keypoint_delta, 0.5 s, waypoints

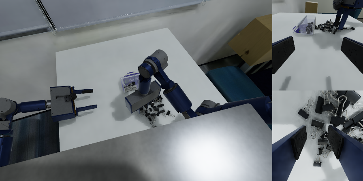R 29 621 269, 0 100 1, 83 0 55, 38. L -219 570 302, 87 35 34, 36 0 -93, 86. Base. Head -14 58. Camera 655, 0 85 52, 100 0 0

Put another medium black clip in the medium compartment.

R498504504507499497491500499 L500500500500500500499501500 B500500500 E500499
